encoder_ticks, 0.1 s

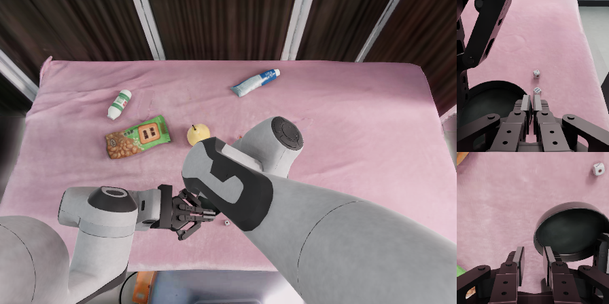R joints 14 7 12 -140 52 149 25, 442 17 128, 0 47 -88, -100 -1 0, 20. L joints -19 6 8 -153 -87 125 109, 361 24 108, 1 -83 -56, -100 -1 0, 4. Camera 232 -37 851, 38 0 -93, -3 -100 -1
2205,2128,2185,456,2639,3744,2334,20,1836,2115,2142,303,1063,3466,3292,4

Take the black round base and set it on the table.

2207,2122,2180,451,2634,3742,2334,20,1837,2117,2141,305,1062,3467,3295,0
